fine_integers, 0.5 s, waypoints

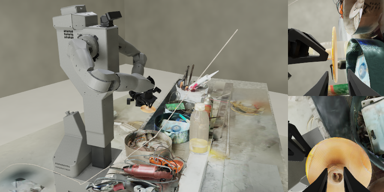R 404 -17 205, -11 41 -90, 88 -38 -28, 23. L 353 31 185, 67 -73 -12, -8 8 -99, 27. Camera 976 -1649 907, -33 88 -34, 94 35 0
40428,-1727,20479,-23004,-14410,-1823,2318,35305,3145,18480,-7507,19029,-16926,2671

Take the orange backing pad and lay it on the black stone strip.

40425,-1737,20464,-23006,-14411,-1823,0,35890,1879,18478,-7495,18969,-16989,2842
